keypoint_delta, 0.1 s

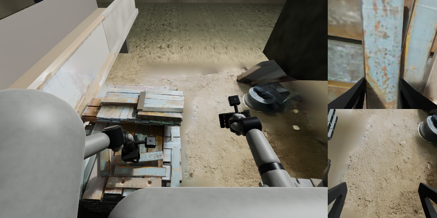R 337 611 533, 12 66 74, 98 -21 2, 89. L -123 669 348, 18 98 1, 12 -1 -99, 42. Base. Camera 717, 0 72 69, 100 0 0

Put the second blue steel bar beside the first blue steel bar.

R500500500 L512507502492501511508500478 B500500500
